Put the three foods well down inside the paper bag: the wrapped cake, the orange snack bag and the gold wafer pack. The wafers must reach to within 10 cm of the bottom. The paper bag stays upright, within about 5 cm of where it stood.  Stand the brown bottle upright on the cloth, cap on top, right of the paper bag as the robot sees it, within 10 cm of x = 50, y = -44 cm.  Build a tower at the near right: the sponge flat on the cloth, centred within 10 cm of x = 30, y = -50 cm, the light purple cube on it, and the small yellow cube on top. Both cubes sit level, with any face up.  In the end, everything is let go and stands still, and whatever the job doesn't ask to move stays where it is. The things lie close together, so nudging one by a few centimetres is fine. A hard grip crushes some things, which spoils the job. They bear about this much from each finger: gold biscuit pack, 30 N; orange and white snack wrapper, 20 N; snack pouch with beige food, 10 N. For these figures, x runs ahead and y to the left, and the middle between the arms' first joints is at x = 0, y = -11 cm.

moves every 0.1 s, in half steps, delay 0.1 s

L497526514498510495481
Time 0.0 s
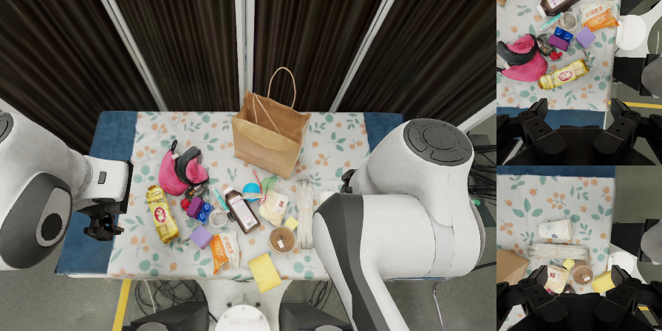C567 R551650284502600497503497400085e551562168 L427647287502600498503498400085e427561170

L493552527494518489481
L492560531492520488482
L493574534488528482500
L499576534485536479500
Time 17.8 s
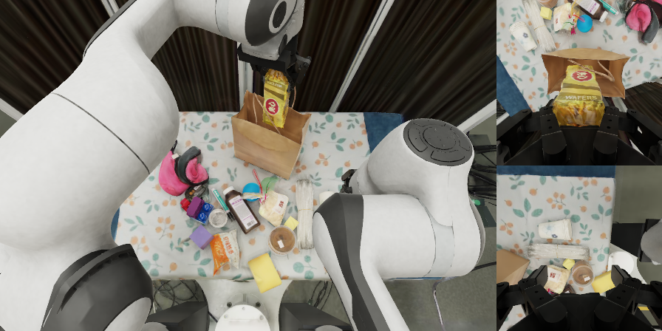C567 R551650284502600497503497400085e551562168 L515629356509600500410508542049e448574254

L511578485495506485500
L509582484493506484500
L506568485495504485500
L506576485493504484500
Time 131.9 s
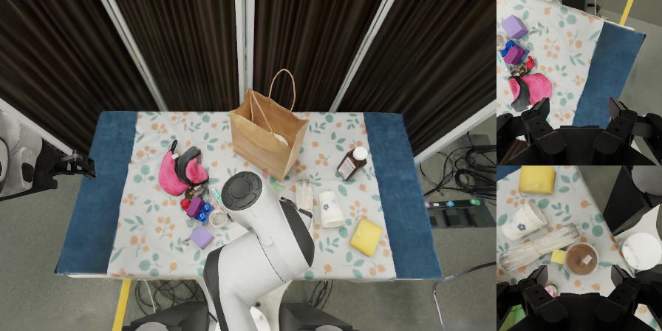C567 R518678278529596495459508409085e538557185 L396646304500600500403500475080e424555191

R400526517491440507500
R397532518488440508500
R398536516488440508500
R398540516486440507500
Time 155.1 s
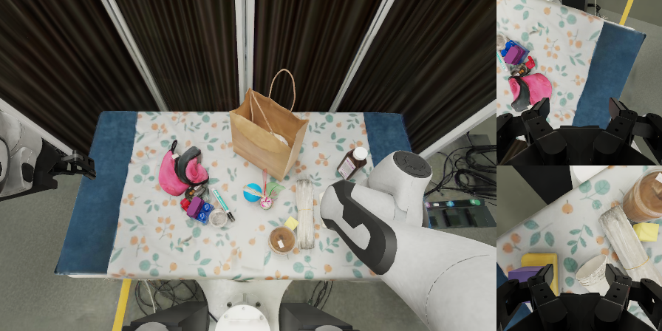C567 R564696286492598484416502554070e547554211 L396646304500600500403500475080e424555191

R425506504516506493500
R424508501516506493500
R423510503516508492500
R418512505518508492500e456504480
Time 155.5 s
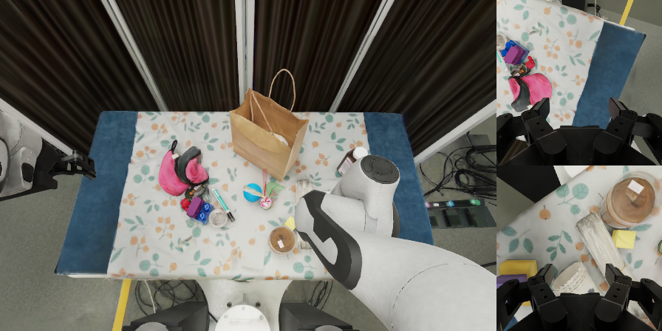C567 R552697288496599489416502555070e544554209 L396646304500600500403500475080e424555191

R430510502516506493500e456504482
R440510499513504495500
R461508501511506494500
R471508503510506496500
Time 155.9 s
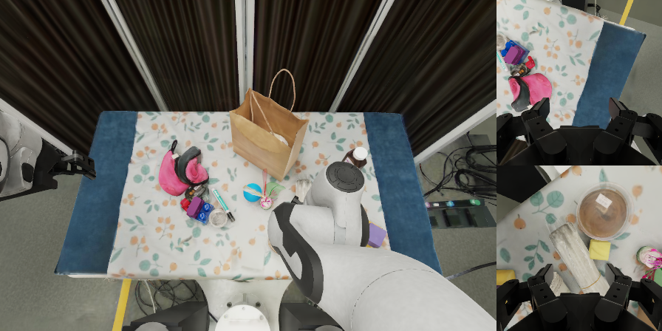C567 R539699289498600494417502555070e540555209 L396646304500600500403500475080e424555191

R475508503510506497500
R480508502508506497500
R484508502507508499500
R488504504507508499500
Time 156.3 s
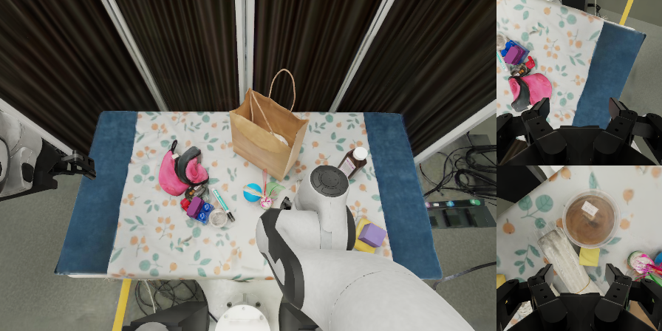C567 R533700289500600496417502555070e537555209 L396646304500600500403500475080e424555191

R491500507507508499500
R490500509508506497500
R489500511508506497500
R494498510508506497500
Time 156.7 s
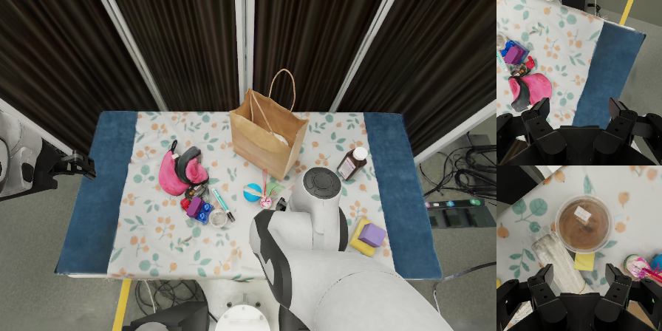C567 R531701289500600497417501556070e535556210 L396646304500600500403500475080e424555191

R499498508507506499500
R506496507507506499500e469506485
R508496506507506499500e472506484
R508496506505504498500
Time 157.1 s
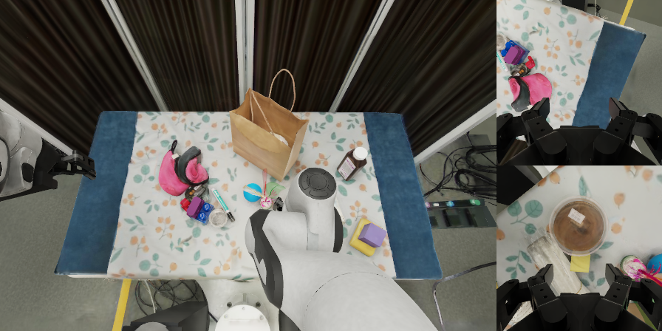C567 R529701290500600498418501557070e533556209 L396646304500600500403500475080e424555191

R510496506505502498500
R509496504
R507498503
R504500500
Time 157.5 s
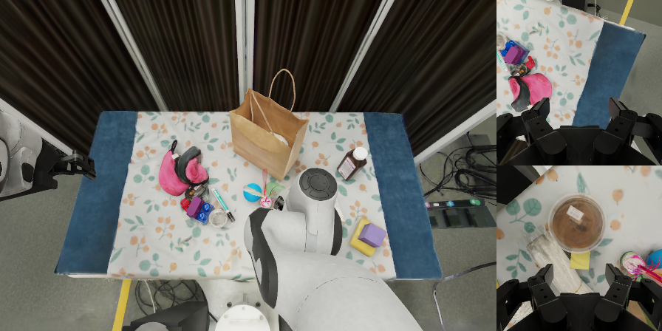C567 R530700291500600499419501558070e530557208 L396646304500600500403500475080e424555191

R503502497
R502504496
R502504496
R502504496
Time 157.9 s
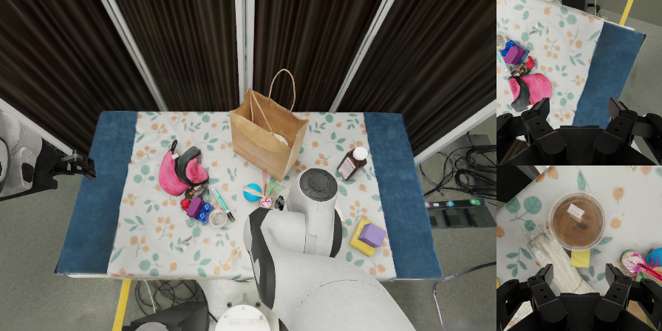C567 R530700291501600500419501558070e529557208 L396646304500600500403500475080e424555191

R501504498
hold
hold
hold
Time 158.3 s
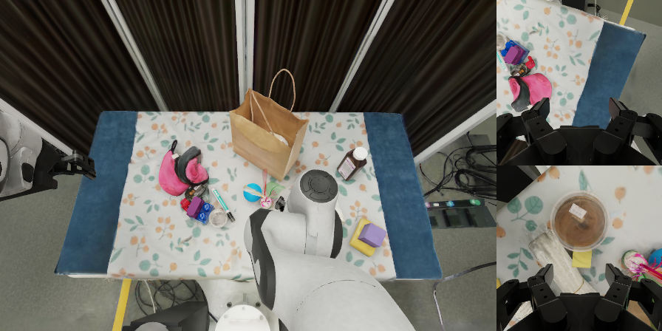C567 R530700291501600500419501558070e529557208 L396646304500600500403500475080e424555191

hold
R497500501500500500460
R497500501500500500460
R497500501500500500460
R498500499500500500460
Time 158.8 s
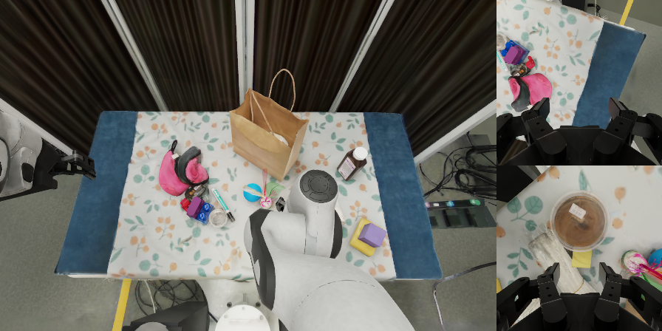C567 R530700291501600500419501558046e529557208 L396646304500600500403500475080e424555191

R498500499500500500461
R498500499500500500473
R498500499500500500487
hold
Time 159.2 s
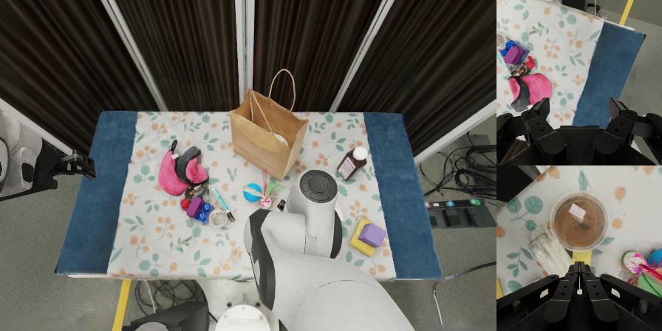C567 R530700291501600500419501558001e529557208 L396646304500600500403500475080e424555191

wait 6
R497516503499508502499
R495528507499516502499
R497528507498516504499e479510535
R495530507498512504499
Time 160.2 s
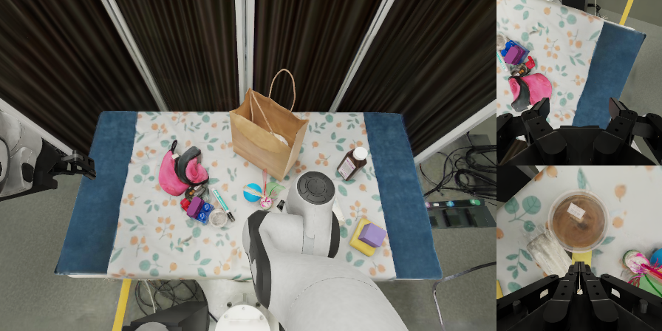C567 R530702290502600501420501560001e528558209 L396646304500600500403500475080e424555191

R495526511500506506499
R495522513500504506499
R489520511499504508499e497506533
R485514511498504510499e490508524
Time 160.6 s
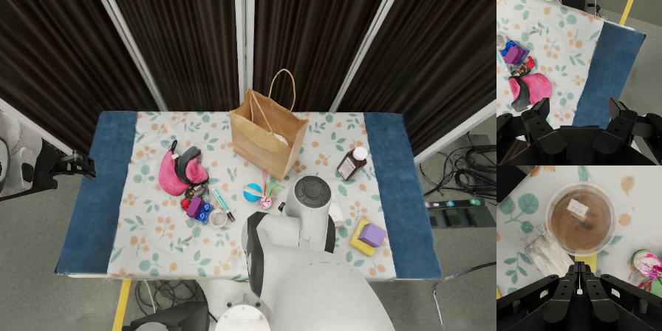C567 R532707290504600500422503563001e525559214 L396646304500600500403500475080e424555191

R484510513501502509499
R490508513
R497508512e465514505
R500508511e456518501
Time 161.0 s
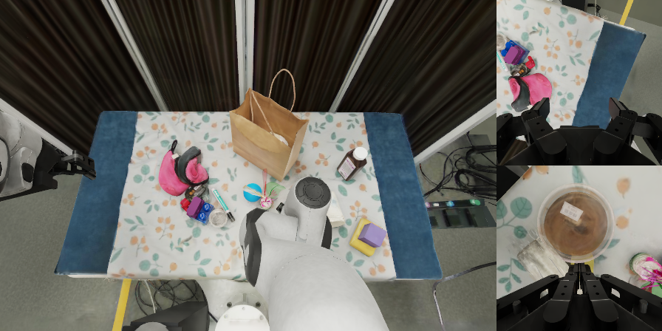C567 R530709290501600500423501564001e524560216 L396646304500600500403500475080e424555191

R504508512
R505506513
R506504511e458518498
R500500500500500500499
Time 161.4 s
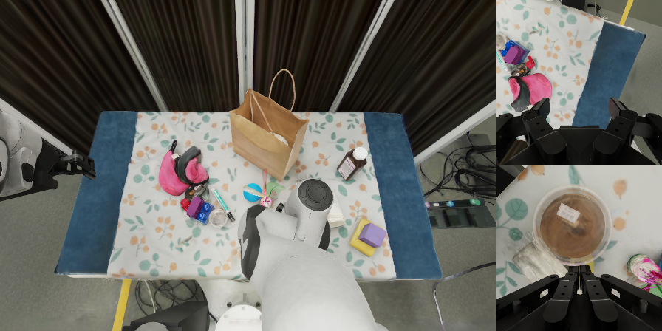C567 R529710290499600501423498564001e522560217 L396646304500600500403500475080e424555191

hold
hold
hold
hold
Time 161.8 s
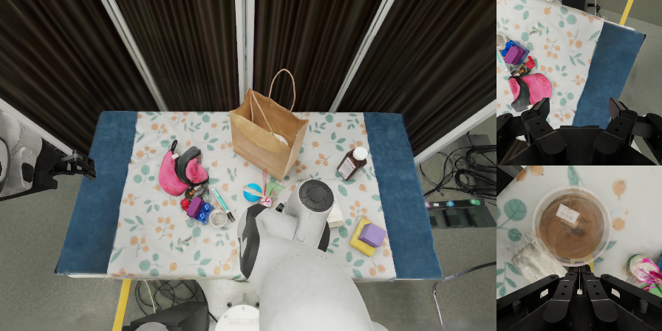C567 R529710290498600502423497564001e521561216 L396646304500600500403500475080e424555191

R503498503
R508498508497500497499
R508500508496500494499e436526482
R508502508496500494499e424532480
R508504508496498494499
R506504507497496492499
R502504512497492492499e431534484
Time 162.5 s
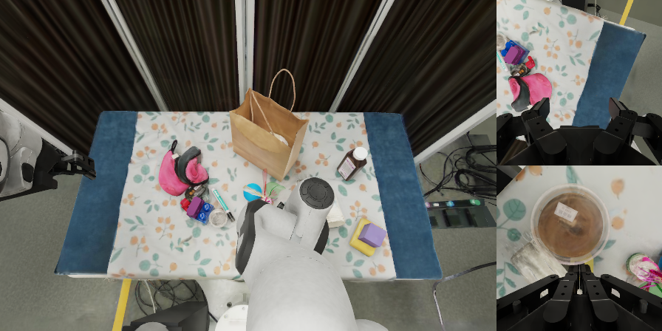C567 R529710291498600501424498565001e518562215 L396646304500600500403500475080e424555191

R496504516498488495499e435534489
R489504521498482495499
R485504526498480495499
R482504529497478497499
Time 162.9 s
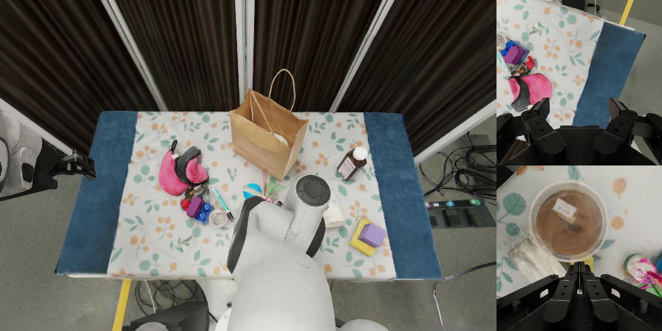C567 R528710292500600501420499560001e513564214 L396646304500600500403500475080e424555191

R481504531496480498499
R484504528496480498499
R485506526496482498499
R489506521496486498499
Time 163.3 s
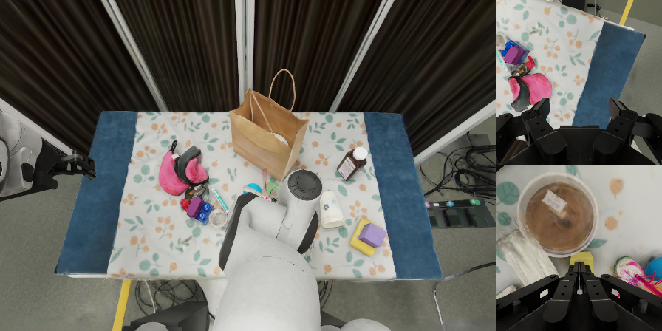C567 R525710296500600501415499552001e511566215 L396646304500600500403500475080e424555191

R493506517496488498499
R497506512496492498499
R501506509494494498499
R501500507494496498499
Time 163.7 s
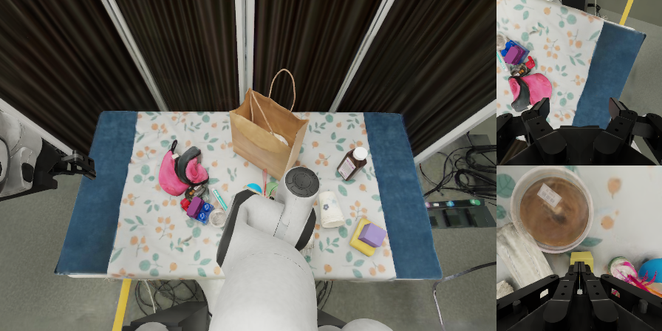C567 R524710297500600502412499548001e510566216 L396646304500600500403500475080e424555191

R501494507
R501482507
R501470507
R504472506
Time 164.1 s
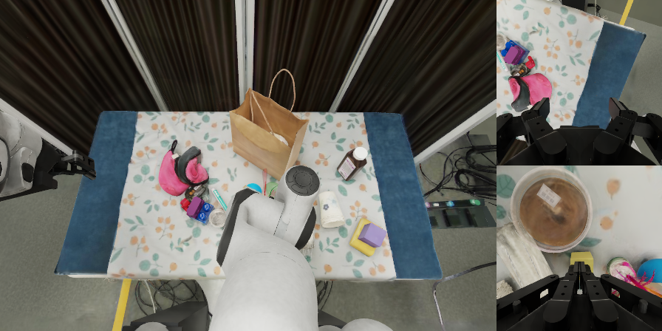C567 R524710297499600501412499547001e510566216 L396646304500600500403500475080e424555191

R502478505
R503488503e483508484
R504492502e481510488
R506494502
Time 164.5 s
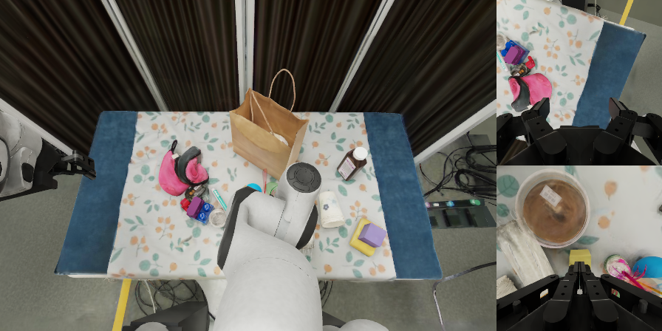C567 R523707298499600501411498546001e511566214 L396646304500600500403500475080e424555191

R506492502
R507494505
R504494506
R503498503
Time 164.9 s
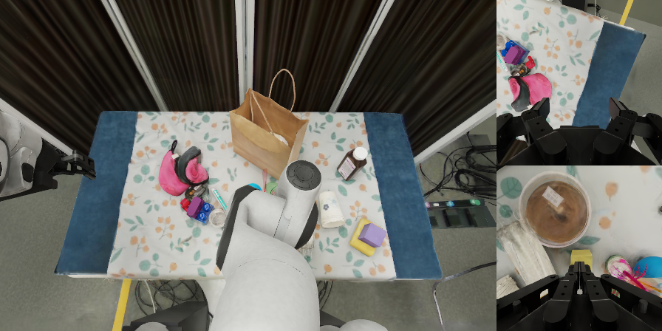C567 R524707298500600499411500547001e510566213 L396646304500600500403500475080e424555191

hold
hold
hold
hold
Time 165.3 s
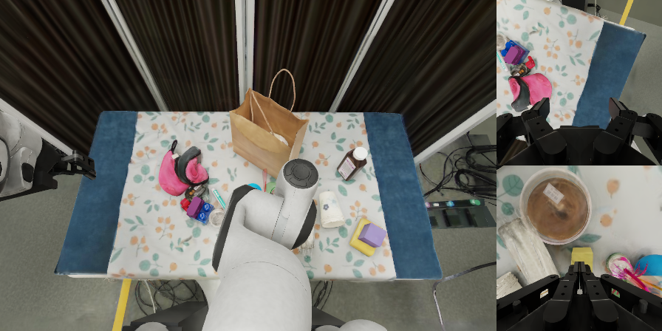C567 R524706298502600499411502546001e508567212 L396646304500600500403500475080e424555191

hold
R496500498501500503540
R496500498501500503540
R496500498501500503540
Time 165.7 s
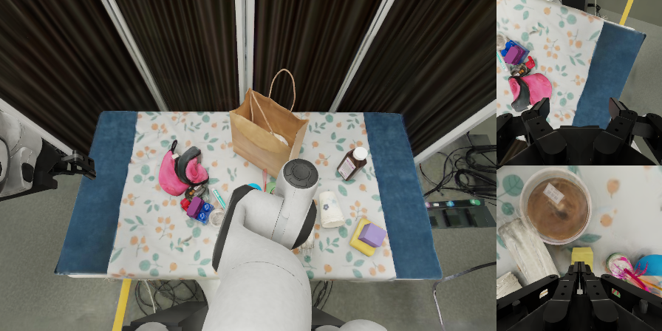C567 R524706298502600499411502546009e508567212 L396646304500600500403500475080e424555191

R496500498501500503540
R496500498501500503529
R498500499501500503517
R496500498501500503505
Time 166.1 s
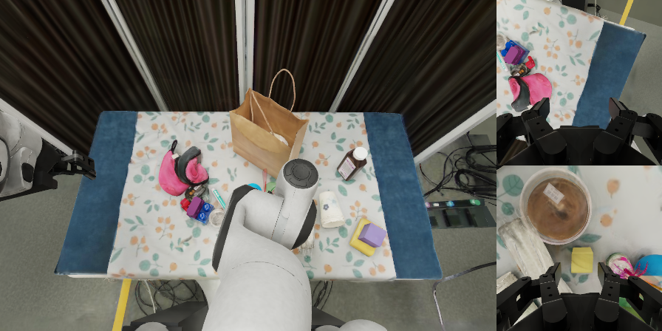C567 R524706298502600499411502546053e508567212 L396646304500600500403500475080e424555191

hold
hold
hold
hold
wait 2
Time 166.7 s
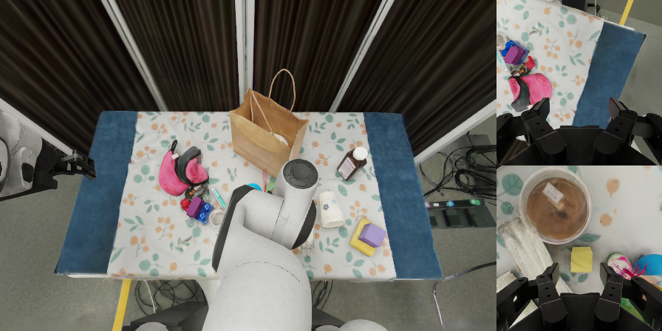C567 R524706299502600500411501546056e508567212 L396646304500600500403500475080e424555191

hold
hold
hold
R500514500
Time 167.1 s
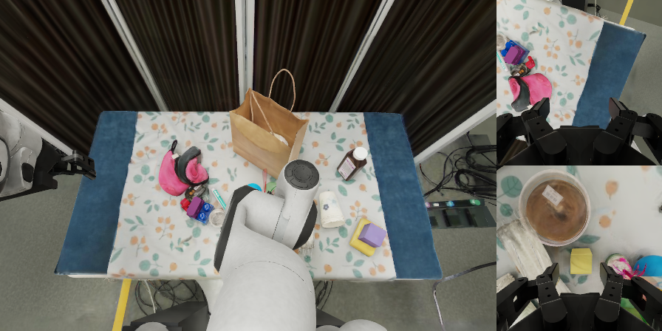C567 R524706298500600500412500547056e509567213 L396646304500600500403500475080e424555191

R499526502500498500500
R499536502500496500500
R500540504
R501536507498496499500
